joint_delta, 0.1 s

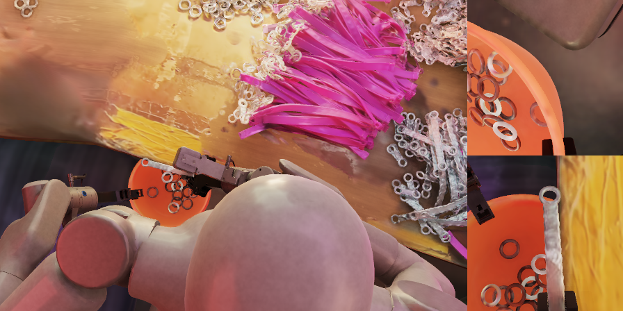R joints 15 16 -70 -116 1 55 29, 157 189 19, -2 72 -69, 100 2 -1, 13. L joints 79 32 -35 -122 97 -53 3, 71 315 -55, 24 -43 -87, -42 76 -49, 8. Camera 70 60 1047, 15 4 -99, 28 -96 0

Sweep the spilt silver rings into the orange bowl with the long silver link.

R508539528465516493519487 L562497479532563535602492
